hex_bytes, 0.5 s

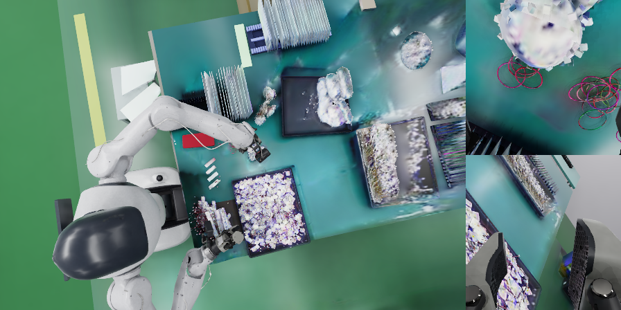R 27 1160 -200, 80 -12 59, 27 -80 -53, 39. L 84 1278 198, 22 97 -3, -74 15 -65, 87. Camera 1373, 0 99 12, 100 0 0

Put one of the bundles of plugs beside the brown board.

800800800800800800ABC8157F4804800800800448
